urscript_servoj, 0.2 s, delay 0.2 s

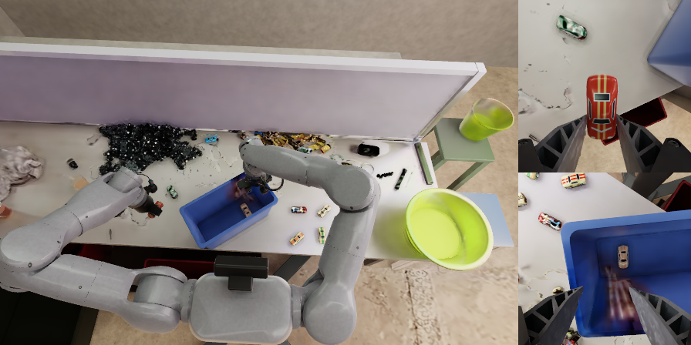R joints 25 -74 -33 -90 -5 -51 51, 405 -15 241, 0 0 -100, -49 87 0, 50. L joints 111 27 -81 -110 -93 52 -13, 303 382 179, 0 -2 -100, -44 -90 2, 30. Camera -13 -34 1224, 44 1 -90, 5 -100 1
servoj([0.4403, -1.2943, -0.5760, -1.5709, -0.0901, -0.8969, 0.8984]) # right
rq_move(102) # right
servoj([1.9333, 0.4771, -1.4209, -1.9193, -1.6160, 0.9086, -0.2249]) # left
rq_move(164) # left

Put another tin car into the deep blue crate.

servoj([0.5084, -0.9530, -0.6867, -1.7201, -0.2364, -0.9395, 0.8453]) # right
rq_move(101) # right
servoj([1.8660, 0.7756, -1.4747, -2.0334, -1.2193, 0.6425, -0.6930]) # left
rq_move(255) # left
